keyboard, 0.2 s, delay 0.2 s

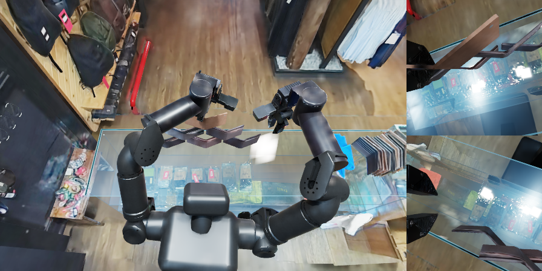R 329 865 527, 7 100 3, -38 0 92, 27. L 3 888 591, -11 99 3, -34 -1 -94, 4. Camera 1174, 1 87 49, 100 -2 0

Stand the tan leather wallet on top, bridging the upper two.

L> f1 s1 x4
